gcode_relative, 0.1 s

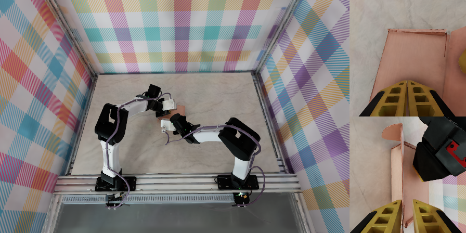R 336 4 67, 74 30 -60, 65 -8 75, 12. L 405 38 55, 21 -58 -78, -97 -6 -22, 0. Camera -162 0 963, 50 0 -86, -1 -100 -1

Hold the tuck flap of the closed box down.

T1 G91 G1 X0.0 Y0.0 Z0.0 A0.0 B0.0 C0.0 S11.1
T2 G91 G1 X-0.2 Y0.6 Z2.3 A-0.1 B-0.1 C0.0 S0.0
